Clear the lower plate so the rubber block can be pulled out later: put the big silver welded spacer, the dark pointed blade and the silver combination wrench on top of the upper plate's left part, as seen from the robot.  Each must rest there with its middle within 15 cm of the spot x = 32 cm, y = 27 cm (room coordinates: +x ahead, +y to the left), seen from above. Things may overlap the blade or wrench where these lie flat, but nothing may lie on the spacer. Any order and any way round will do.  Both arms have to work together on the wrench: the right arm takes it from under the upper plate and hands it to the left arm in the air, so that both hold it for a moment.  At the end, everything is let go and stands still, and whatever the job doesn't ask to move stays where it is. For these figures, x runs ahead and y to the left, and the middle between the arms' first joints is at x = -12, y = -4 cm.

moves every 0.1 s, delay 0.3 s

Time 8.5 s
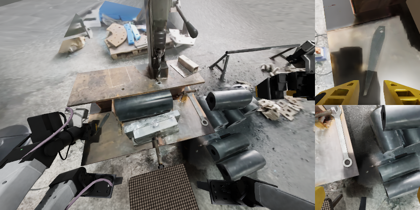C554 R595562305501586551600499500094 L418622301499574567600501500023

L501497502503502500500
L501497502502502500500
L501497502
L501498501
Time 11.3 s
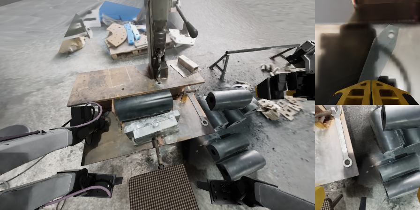C554 R595562305501586551600499500094 L420638315487580559598500522000

L501504492498499500500
L502504487498497500500
L503504481498496500500
L505504475499495500500
L505504472499494500500
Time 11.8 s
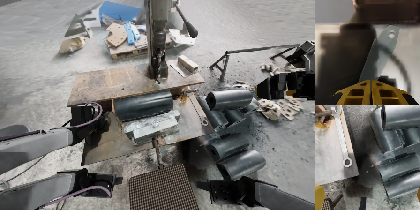C554 R595562305501586551600499500094 L420638315486580558597500523000

L505504471499493500500
L503501475501492500500
L503500476502492500500
L502500479502493500500
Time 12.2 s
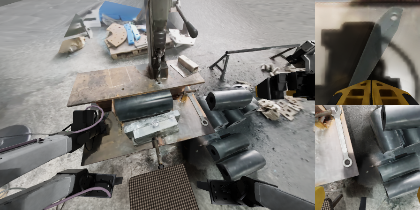C554 R595562305501586551600499500094 L422639307483582555596501528000

L501500482502493499500
L500500489502495499500
L499500494502497500500
L499486497500502500514
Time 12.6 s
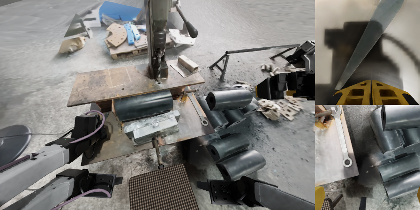C554 R595562305501586551600499500094 L423639300480582554594501533000

L500472497498506500507
L502467502496516498516
L503465512498525497511
L505471511495533496521
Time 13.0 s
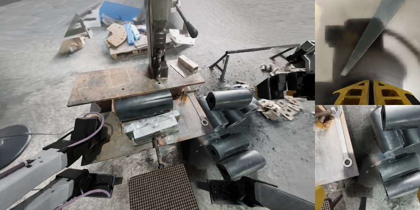C554 R595562305501586551600499500094 L422639295479586547594504534009

L508476508493538496514
L509478510496535496514
L509482510498532497508
L508485509502523498500
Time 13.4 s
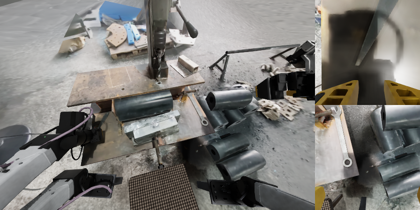C554 R595562305501586551600499500094 L420632294488590542598504519029

L506487510504515498500
L505488510505509499500
L503489509505506499500
L502490508505504499500
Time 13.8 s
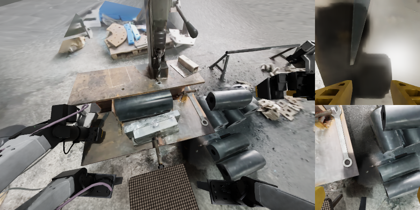C554 R595562305501586551600499500094 L422629294502594534600501493039

L502490508505503499500
L501491507505502499500
L501493505504501499500
L500495503
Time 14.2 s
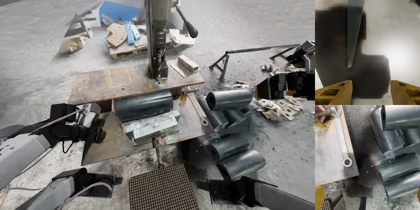C554 R595562305501586551600499500094 L423629294503594535599501489039

L500498502
hold
hold
hold
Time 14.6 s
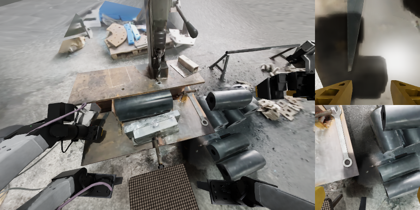C554 R595562305501586551600499500094 L423627296505592538599500488039

L499499503504496501500
L498499504507493501500
L498501503512486501490
L499508499513481500490
L499512496513477499488
